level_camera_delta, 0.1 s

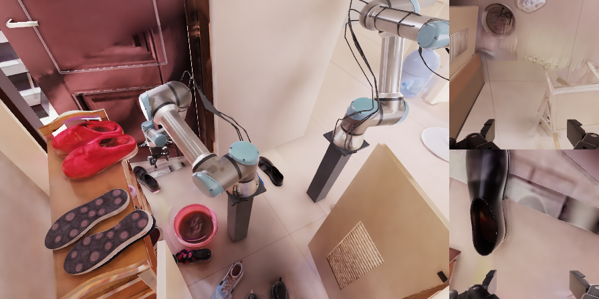R -416 1328 998, 12 97 -19, 69 6 72, 87. L 838 533 550, 20 88 -44, 90 1 44, 88. Camera 1522, 0 76 65, 100 0 0

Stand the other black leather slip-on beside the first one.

R398530497501498494501
